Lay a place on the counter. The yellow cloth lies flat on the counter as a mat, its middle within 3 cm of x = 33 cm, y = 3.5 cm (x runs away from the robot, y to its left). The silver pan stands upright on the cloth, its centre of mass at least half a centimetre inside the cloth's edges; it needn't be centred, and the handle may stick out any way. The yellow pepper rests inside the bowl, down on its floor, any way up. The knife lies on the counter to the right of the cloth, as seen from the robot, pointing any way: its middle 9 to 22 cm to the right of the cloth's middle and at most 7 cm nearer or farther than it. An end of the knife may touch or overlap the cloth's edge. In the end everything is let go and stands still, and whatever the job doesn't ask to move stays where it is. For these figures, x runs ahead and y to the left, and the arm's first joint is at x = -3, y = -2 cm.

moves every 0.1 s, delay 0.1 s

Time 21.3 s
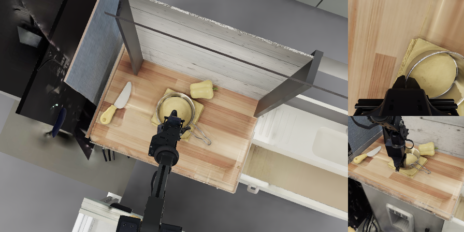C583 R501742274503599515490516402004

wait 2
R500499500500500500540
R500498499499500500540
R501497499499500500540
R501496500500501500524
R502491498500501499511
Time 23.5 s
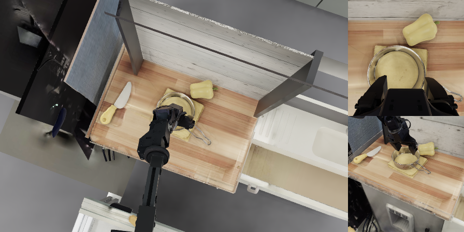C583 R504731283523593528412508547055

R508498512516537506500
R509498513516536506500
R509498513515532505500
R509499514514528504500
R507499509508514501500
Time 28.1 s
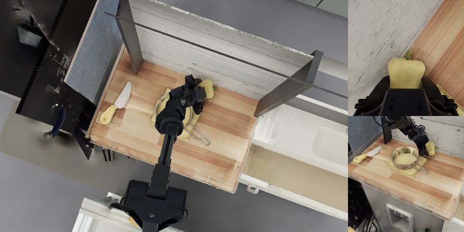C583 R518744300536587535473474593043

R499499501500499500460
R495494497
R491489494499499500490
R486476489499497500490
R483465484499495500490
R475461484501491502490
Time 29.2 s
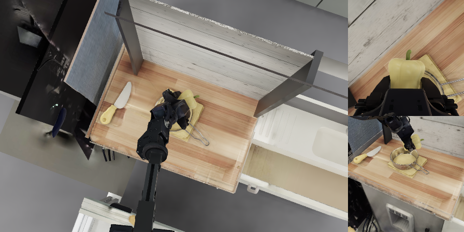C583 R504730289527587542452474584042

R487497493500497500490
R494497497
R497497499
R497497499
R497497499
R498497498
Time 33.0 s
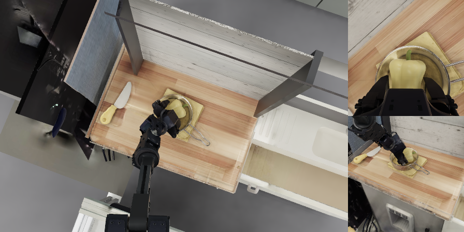C583 R499742285525586544448474581050

R480481495494497500500
R463475498489491500500
R444485505480478503500
R435494510473468505500
R434499510473467508500
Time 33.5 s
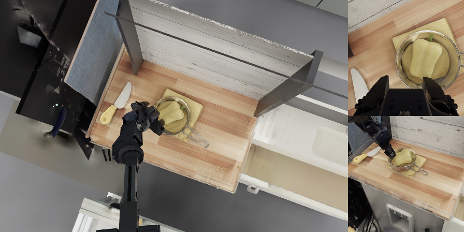C583 R484734284518594528428493569050

R435508505473468510500
R450508503482479509500
R464507501490489506500
R481504497494495504500
R491501497497499503500
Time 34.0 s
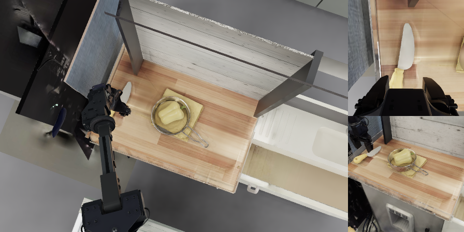C583 R463737288504600501407503536050

R496500498498501502500
R496500498498502503500
R496499498498502503500
R497499498499502502500
R498499499
hold
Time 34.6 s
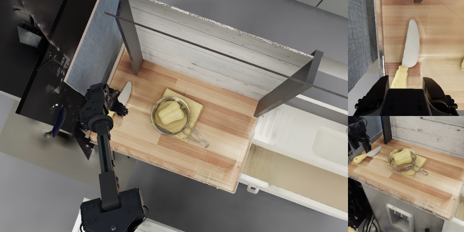C583 R461737288502600500407502536050

hold
hold
hold
R503506499500500501494
R506513498500500501494
R504513499
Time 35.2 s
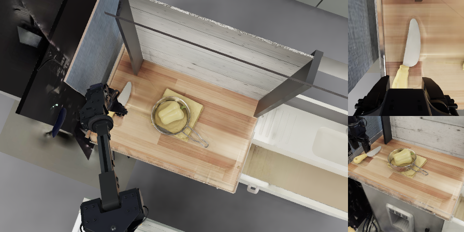C583 R461737287501600500407501536046

R500513499
R498510502
R497509504
R499510503
R501513499
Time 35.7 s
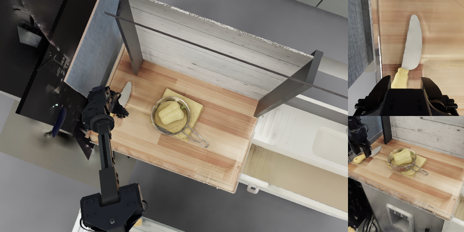C583 R461742287501600498406502535045

R503511500
R505509501
R504507501
R504506500
R502504500
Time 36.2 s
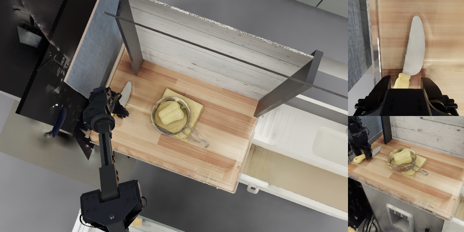C583 R461745287501600499406501535045

R502503501
R502502501
R502502501
R502502501
R502501502
R502502501
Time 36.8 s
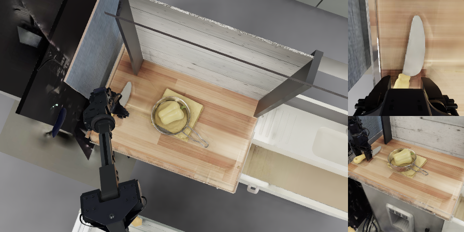C583 R461746287501600500406501535045

R502501501
hold
hold
hold
hold
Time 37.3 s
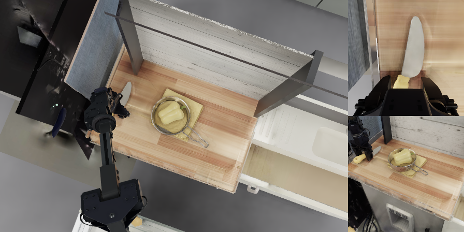C583 R461746287500600500407501535045

hold
R500500500500500500460
R500500500500500500460
R500499500500500500469
R500499500500500500479
R500500499500500500479
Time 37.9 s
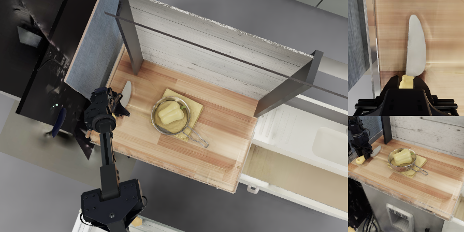C583 R461746287500600500407501536022

R500500500500500500479
R499491502
R499481503501500500490
R501464502
R504452500
R520451497
R536461492502499500490
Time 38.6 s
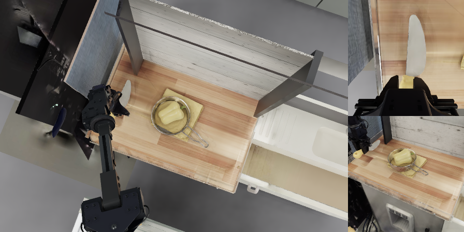C583 R463733287501600499406501534022

R556476489501500500490
R567489489501500500490
R573495488
R573496487501503500490
R573497486501502500490
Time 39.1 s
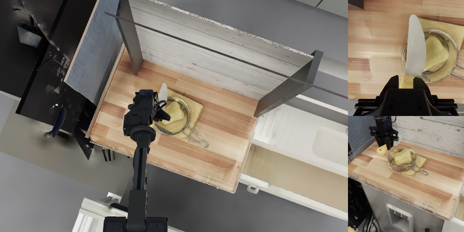C583 R490728280501600497404502529022

R573498486
R571499487501503500490
R572501486501502500490
R558516488
R547531490500503500490
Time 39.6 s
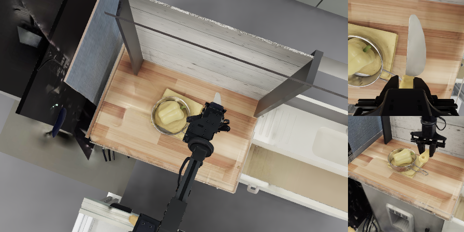C583 R526729272501600499404501527022

R525538493
R509539495
R500530497498500501490
R498521498
R499513500
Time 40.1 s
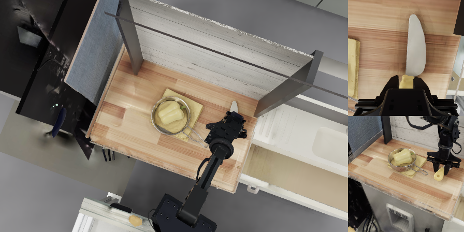C583 R532743271501600499404501528022

R500508500
R500504500
hold
hold
hold
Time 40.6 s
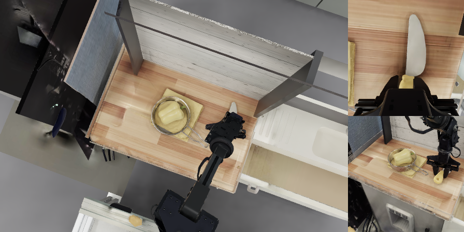C583 R532746271501600498404501528022

R499499500500499499535
R500498500500499499535
R500497500500500500528
R500496501500500500509
R500489502500499499500
R501483503
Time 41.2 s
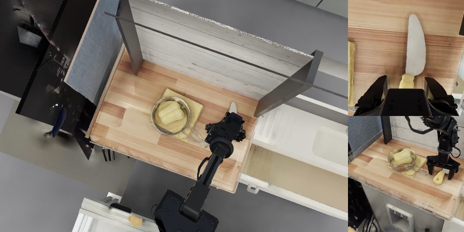C583 R532746271501600498404501528055

R496475494
R492465488
R487462478
R481467468
R484475473
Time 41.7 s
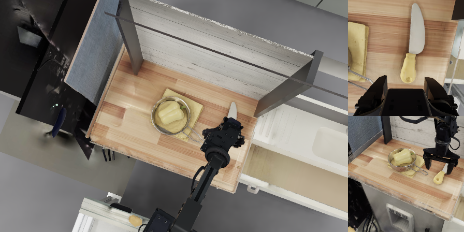C583 R528735265501600498404501528055

R489482481
R494491490
R498494496
R499497498
R499497498
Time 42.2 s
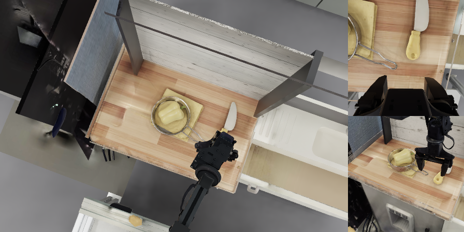C583 R524730259501600499404501528055

R500497498
R500497498
hold
hold
hold
hold
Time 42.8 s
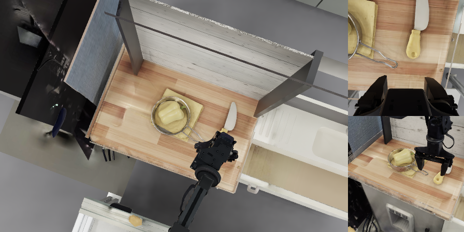C583 R524729258501600499404501528055

hold
hold
hold
hold
hold
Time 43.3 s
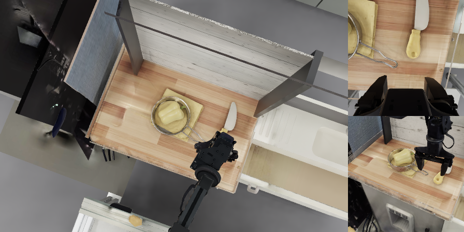C583 R524729258501600499404501528055

hold
hold
hold
hold
hold
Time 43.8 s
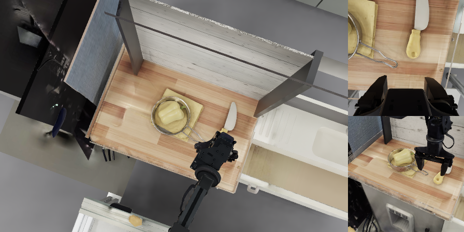C583 R524729258501600499404501528055

done
